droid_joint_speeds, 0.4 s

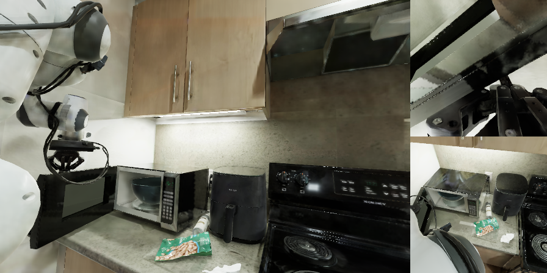R joints 14 13 38 -112 -3 140 -12, 417 524 258, 11 29 -95, -91 42 2, 0. Camera -25 -306 391, 92 38 8, 37 -93 4

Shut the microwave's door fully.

[-0.09, -0.22, -0.08, -0.21, 0.14, 0.03, 0.08, 1.00]
